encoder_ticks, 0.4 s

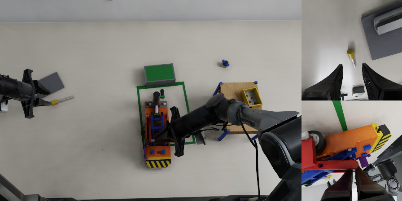R joints 23 109 -46 70 52 64, 216 -31 67, -19 72 -67, -96 0 27, 6. L joints 25 122 -74 -33 58 -54, 373 355 53, 14 -45 -88, 98 16 7, 36. Camera 3 3 850, 41 -1 -91, -2 -100 0
2313,3289,1522,2850,2638,2776,6,2328,3432,1211,1672,2713,1428,36

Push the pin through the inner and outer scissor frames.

2313,3289,1522,2850,2638,2776,0,2352,3431,1232,1656,2697,1366,36
